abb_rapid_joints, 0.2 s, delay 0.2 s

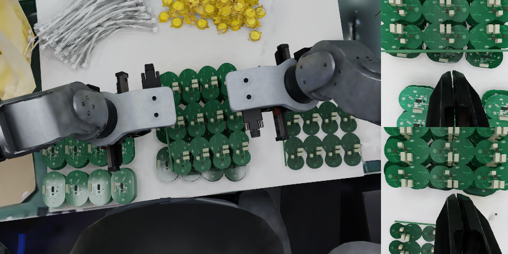R joints -70 -71 78 -21 38 31 43, 223 -98 69, -4 43 -90, 100 10 1, 0. L joints -76 63 -78 -31 -61 54 -19, 202 52 63, 1 -42 -91, -100 -8 3, 0. Camera 100 -2 726, 15 -1 -99, -6 -100 0
T_ROB_R: MoveAbsJ [-70.4,-71.3,78.2,-20.8,37.9,30.6,42.7], vmax, fine, tool0;
T_ROB_R: g_MoveTo 0.0;
T_ROB_L: MoveAbsJ [-76.0,63.0,-78.1,-31.2,-61.0,53.9,-18.7], vmax, fine, tool0;
T_ROB_L: g_MoveTo 0.0;

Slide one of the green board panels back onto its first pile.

T_ROB_R: MoveAbsJ [-69.8,-72.1,78.7,-19.4,37.3,29.0,44.1], vmax, fine, tool0;
T_ROB_L: MoveAbsJ [-77.0,61.9,-77.5,-31.1,-61.5,54.7,-17.7], vmax, fine, tool0;
